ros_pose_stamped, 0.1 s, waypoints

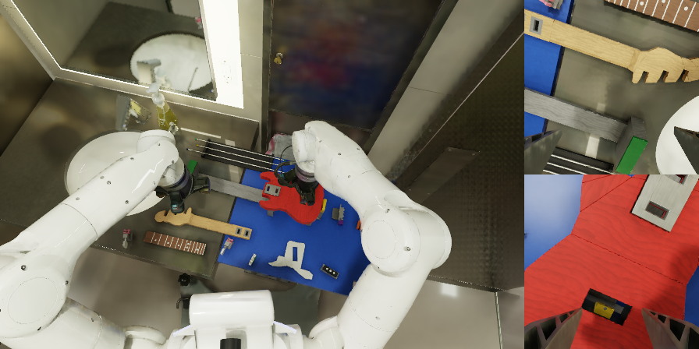R 447 -181 133, 1 0 -100, 99 15 0, 39. L 425 153 202, 17 -2 -99, -7 100 -3, 85. Camera 40 -39 1083, 44 -2 -90, -2 -100 1
right_pose: {position: {x: 0.4470, y: -0.1814, z: 0.1331}, orientation: {x: 0.653, y: 0.758, z: 0.001, w: 0.002}}
right_gripper: {position: 0.0387}
left_pose: {position: {x: 0.4251, y: 0.1532, z: 0.2023}, orientation: {x: -0.035, y: 0.996, z: -0.011, w: 0.084}}
left_gripper: {position: 0.0847}

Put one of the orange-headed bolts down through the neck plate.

right_pose: {position: {x: 0.4244, y: -0.2402, z: 0.1245}, orientation: {x: 0.537, y: 0.843, z: 0.002, w: 0.002}}
right_gripper: {position: 0.0369}
left_pose: {position: {x: 0.4245, y: 0.1530, z: 0.2018}, orientation: {x: -0.035, y: 0.996, z: -0.012, w: 0.083}}
left_gripper: {position: 0.0856}
